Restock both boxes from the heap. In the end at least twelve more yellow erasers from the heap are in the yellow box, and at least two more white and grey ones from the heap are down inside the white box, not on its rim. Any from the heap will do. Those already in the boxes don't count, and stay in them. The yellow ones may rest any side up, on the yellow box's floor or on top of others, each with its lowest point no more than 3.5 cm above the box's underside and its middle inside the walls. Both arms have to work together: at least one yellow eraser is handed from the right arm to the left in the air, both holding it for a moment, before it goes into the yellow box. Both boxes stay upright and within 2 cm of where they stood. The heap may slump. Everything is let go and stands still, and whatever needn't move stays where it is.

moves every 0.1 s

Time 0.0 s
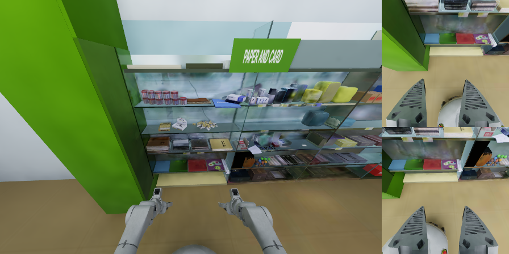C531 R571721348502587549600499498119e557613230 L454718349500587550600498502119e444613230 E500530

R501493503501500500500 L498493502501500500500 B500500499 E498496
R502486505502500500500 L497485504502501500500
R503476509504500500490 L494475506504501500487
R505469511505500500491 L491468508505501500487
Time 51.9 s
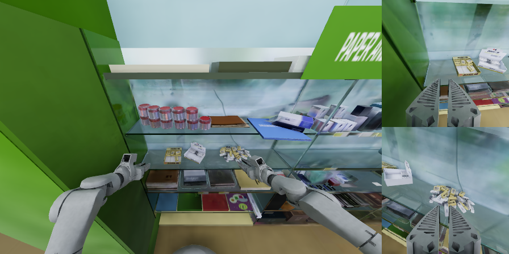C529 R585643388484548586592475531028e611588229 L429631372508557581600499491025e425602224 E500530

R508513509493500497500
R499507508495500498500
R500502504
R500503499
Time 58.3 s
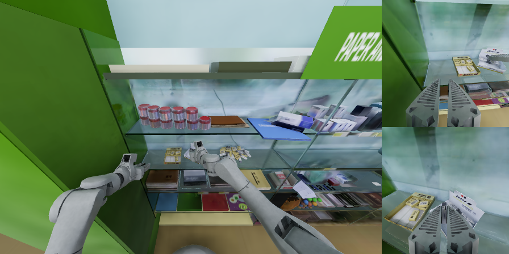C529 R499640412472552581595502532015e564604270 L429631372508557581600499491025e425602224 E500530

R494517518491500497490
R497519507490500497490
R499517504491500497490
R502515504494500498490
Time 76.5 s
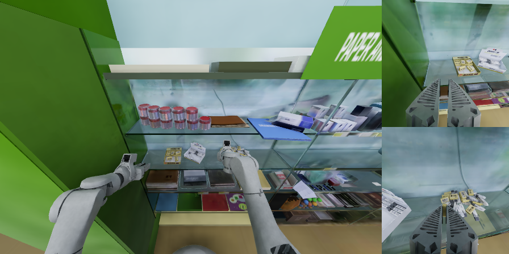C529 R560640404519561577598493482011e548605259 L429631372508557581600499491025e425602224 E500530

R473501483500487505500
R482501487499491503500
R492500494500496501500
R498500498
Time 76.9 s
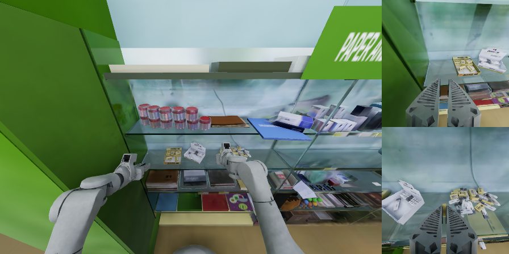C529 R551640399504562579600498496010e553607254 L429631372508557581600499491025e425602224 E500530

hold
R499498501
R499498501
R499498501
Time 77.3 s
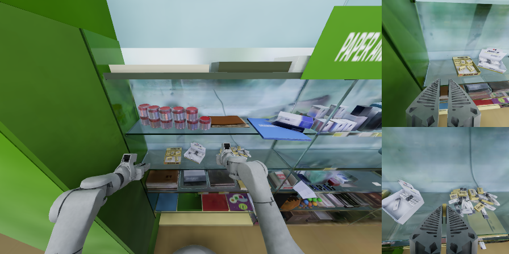C529 R551640398505561579600498496010e553607253 L429631372508557581600499491025e425602224 E500530

hold
hold
hold
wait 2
R492498501501499500500
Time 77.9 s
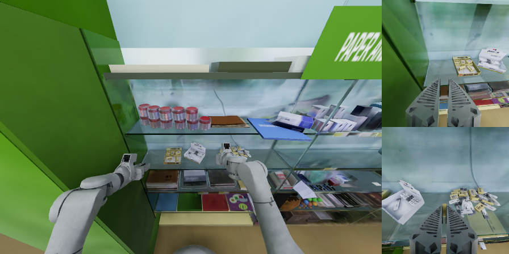C529 R550640399504561579600498496010e553607253 L429631372508557581600499491025e425602224 E500530

R484496501502498500500
R473494501503496500500
R466492501504494500500
R455491501504493501500
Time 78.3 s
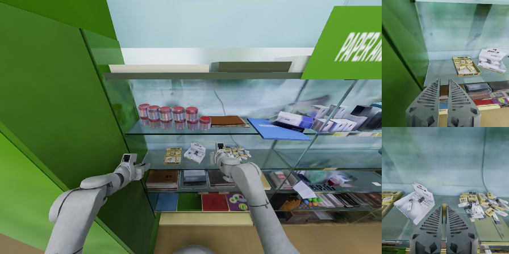C529 R540637399500558582600498502010e553607251 L429631372508557581600499491025e425602224 E500530

R447492501504492501500
R441494501503491501500
R440495502503490501500
R439497503501490501500
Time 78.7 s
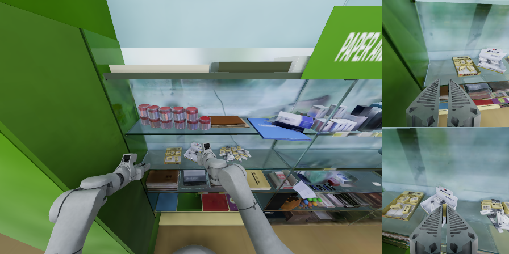C529 R516634399488553584599499515010e551607251 L429631372508557581600499491025e425602224 E500530

R439499502500490501500
R437498502501490501500
R437497502502490502500
R437496503504490503500
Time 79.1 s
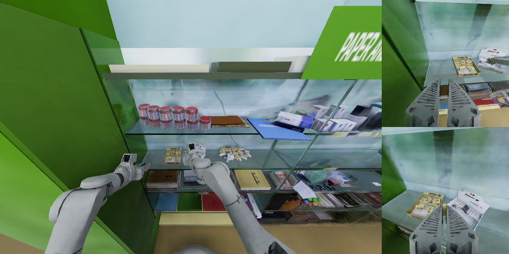C529 R486634398473551581595501531010e546605257 L429631372508557581600499491025e425602224 E500530

R438495505505489503500
R455507515496492499500
R473517526488497495500
R484519524487499495500
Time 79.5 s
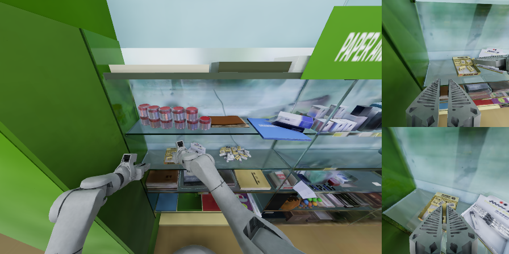C529 R471638403467556576592501540010e541601267 L429631372508557581600499491025e425602224 E500530

R490518517489500496500
R497518509493500498500
R498515503497500499500e503497510
R500509500499500500514e506501504
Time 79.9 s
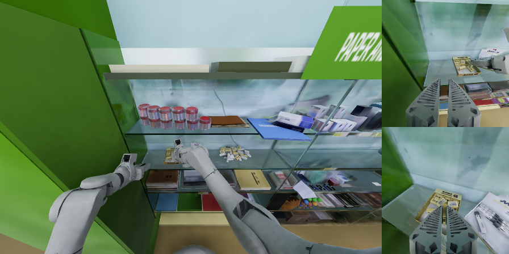C529 R468645407469564570592502540010e536596276 L429631372508557581600499491025e425602224 E500530

R502504501500500500510
R501501501500500500506
hold
hold
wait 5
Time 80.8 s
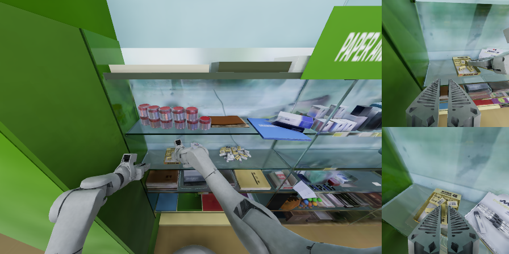C529 R469645407469564570592501540019e537596276 L429631372508557581600499491025e425602224 E500530

R502494495
R505488490502500501500
R519485487504502501510
R533487486505504500510
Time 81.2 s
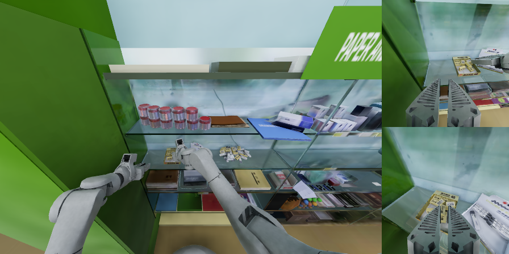C529 R471640405468561572592501539022e539598272 L429631372508557581600499491025e425602224 E500530

R550492489506506497522
R564497494507508496517
R571501495506509494518
R572500497506509494510
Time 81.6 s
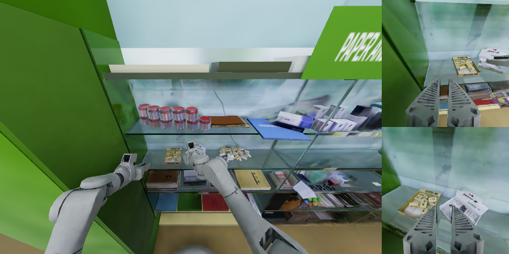C529 R492637402478556580595494531046e549605262 L429631372508557581600499491025e425602224 E500530

R571500498504509493506
R572501499502510493500
R571502500500510493500
R571503500500509492500
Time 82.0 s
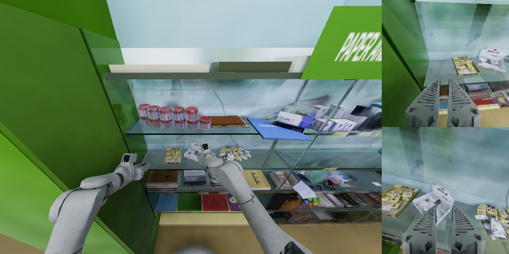C529 R523637402495554584597484517051e558607257 L429631372508557581600499491025e425602224 E500530

R571503505499509492500
R571504509497509493500
R567504515495509493500
R563505519494508494500
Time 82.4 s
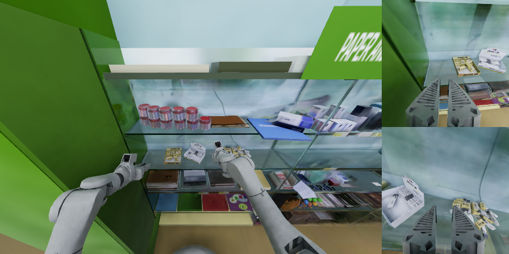C529 R550639407510557581597475506051e562606262 L429631372508557581600499491025e425602224 E500530

R548508521492506497500
R536510520489504499500
R519509516489502500500
R509505513492501501500
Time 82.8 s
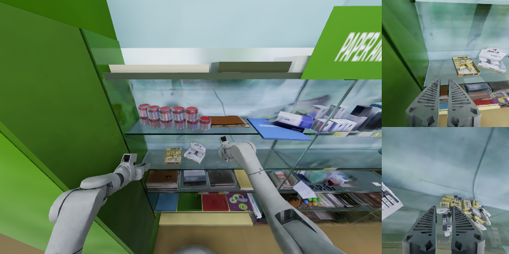C529 R562644414515568572596473505051e563602276 L429631372508557581600499491025e425602224 E500530

R502502507496500501500e503492519
R502499503e505496508
R504499500
hold
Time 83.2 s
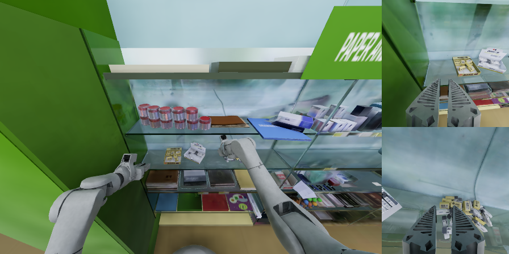C529 R562644415515569571596474506051e564600279 L429631372508557581600499491025e425602224 E500530

hold
hold
R508500500502500502500
R515500501504500505500
R527497503507500508494
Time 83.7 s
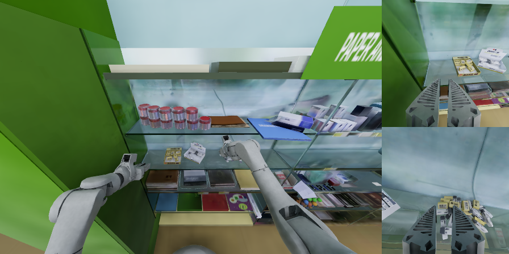C529 R564644415512568572597477506051e567601278 L429631372508557581600499491025e425602224 E500530

R534497504509499510494
R540497503510499511490
R540498502509498511495
R537499502508498511493e536497475
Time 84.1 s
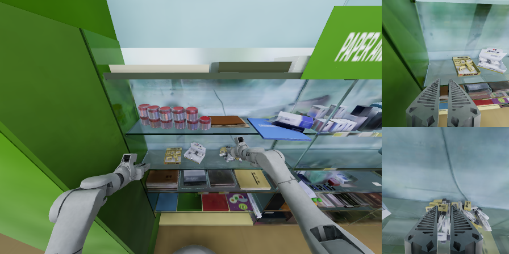C529 R578641418497558581600495507038e582602267 L429631372508557581600499491025e425602224 E500530

R537501502507498511500
R527505507504499507500
R515509512502500503500
R504507514
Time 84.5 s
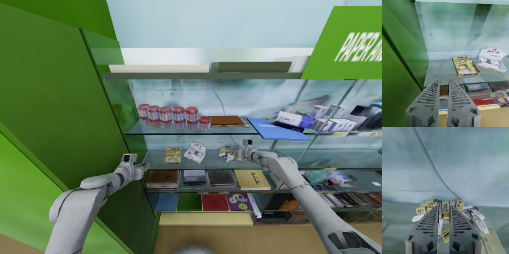C529 R586644421491554584600504508035e589601264 L429631372508557581600499491025e425602224 E500530

R502504513
R500502511
R499502510
R500500506501500500480
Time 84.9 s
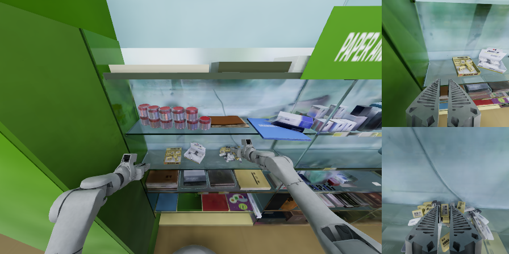C529 R586646424491554584600504508029e588600267 L429631372508557581600499491025e425602224 E500530

R501499503501500500480
R500499502500500500492
R501499501500500500494
R500499501500500500495
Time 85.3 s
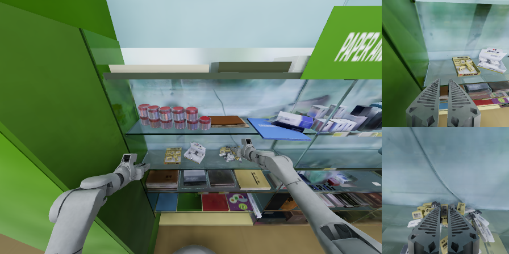C529 R586646425491553584600504508020e588600268 L429631372508557581600499491025e425602224 E500530

R500500500500500499495
R501500500500500499505
hold
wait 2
R500492497501500500500
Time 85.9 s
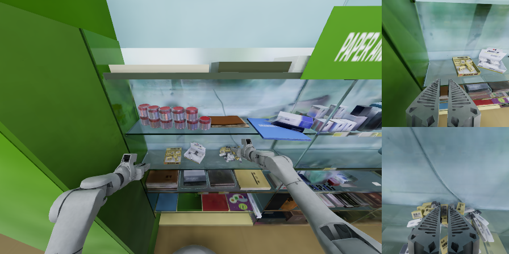C529 R586645425491553584600503509020e588600267 L429631372508557581600499491025e425602224 E500530

R500485495503500500500
R490484487
R478486479500502500500
R463493472497503501500
